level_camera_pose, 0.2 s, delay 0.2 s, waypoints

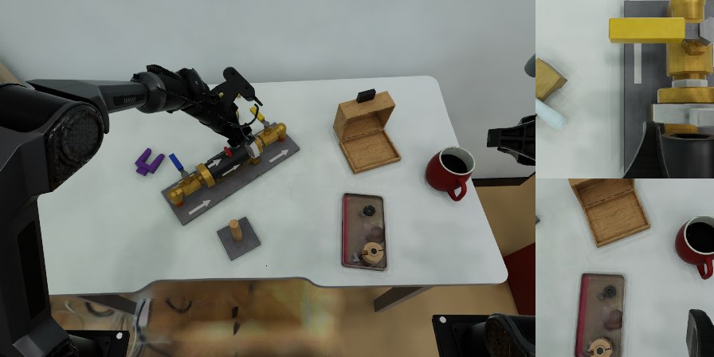R 305 362 248, -1 83 55, 100 4 -5, 12. L -80 595 455, 38 88 29, 60 0 -80, 60. Camera 728, -3 87 48, 100 3 0
R576591312499583555600504495012 L480649364538588529560500420060

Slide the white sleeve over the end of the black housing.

R576591312499583556600505494011 L482652364539588529560500420036
